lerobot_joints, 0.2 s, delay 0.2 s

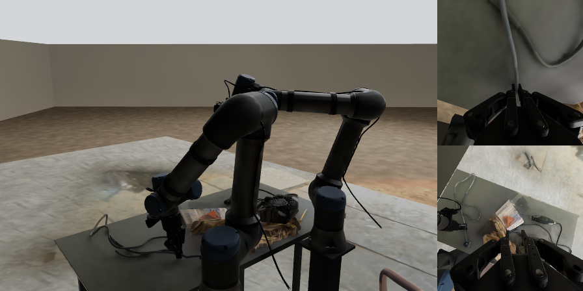R joints -44 -73 -104 -76 80 20, 432 -93 384, 33 9 -94, 39 -92 5, 30. L joints -68 -85 -144 -53 88 -11, 297 245 23, -17 -11 -98, 53 -85 0, 9. Camera -721 857 743, 76 -60 -24, -62 -78 0
{"right_j1.pos": -44.5, "right_j2.pos": -72.5, "right_j3.pos": -104.2, "right_j4.pos": -75.6, "right_j5.pos": 80.4, "right_j6.pos": 19.8, "right_grip.pos": 34, "left_j1.pos": -68.3, "left_j2.pos": -85.0, "left_j3.pos": -144.2, "left_j4.pos": -52.5, "left_j5.pos": 88.3, "left_j6.pos": -10.6, "left_grip.pos": 10}

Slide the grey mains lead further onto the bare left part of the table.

{"right_j1.pos": -44.5, "right_j2.pos": -72.5, "right_j3.pos": -104.2, "right_j4.pos": -75.6, "right_j5.pos": 80.4, "right_j6.pos": 19.8, "right_grip.pos": 34, "left_j1.pos": -68.8, "left_j2.pos": -82.9, "left_j3.pos": -146.3, "left_j4.pos": -52.4, "left_j5.pos": 87.8, "left_j6.pos": -13.1, "left_grip.pos": 0}
